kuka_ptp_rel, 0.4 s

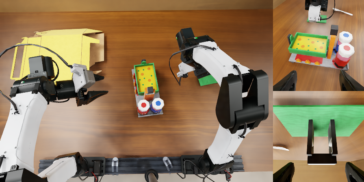R joints 11 118 85 -56 42 -90, 396 -285 84, 12 -65 -75, 98 18 1, 64. L joints 11 78 55 -53 65 74, 269 139 216, 25 -88 -41, -96 -28 1, 52. Camera 61 29 791, 31 -1 -95, -2 -100 0

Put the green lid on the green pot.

R: PTP_REL {A1 -1.40, A2 0.80, A3 -0.85, A4 3.70, A5 0.14, A6 -2.46}
R: GRIP(64.5)
L: PTP_REL {A1 0.00, A2 0.00, A3 0.00, A4 0.00, A5 -0.07, A6 0.00}
L: GRIP(51.4)
